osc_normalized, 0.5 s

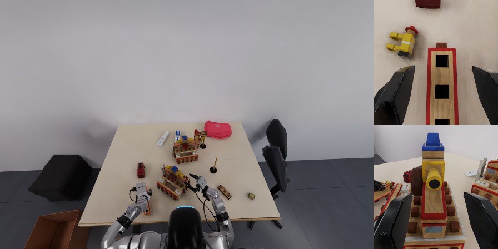R 313 -14 159, 53 85 -1, 85 -53 1, 51. L 273 255 56, 68 21 -71, 30 -95 0, 58. Camera -61 -8 1004, 70 1 -72, 2 -100 1

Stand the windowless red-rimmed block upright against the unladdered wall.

[0.000, 0.000, 0.000, 0.000, 0.000, 0.000, -0.28, -0.003, -0.001, -0.001, 0.000, 0.000, 0.000, -0.41]
